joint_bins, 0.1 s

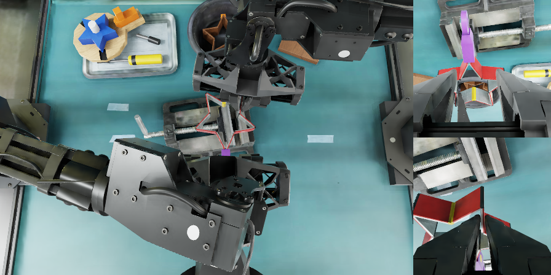R joints -8 12 -7 9 85 91, 25 -45 205, -14 2 -99, -16 -99 0, 3. L joints -18 31 -43 19 107 77, -83 -9 242, 33 0 -94, 1 100 0, 38. Camera -139 0 674, 23 2 -97, 0 -100 -2

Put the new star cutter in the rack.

127 128 129 129 128 127 0 128 128 128 128 128 128 130
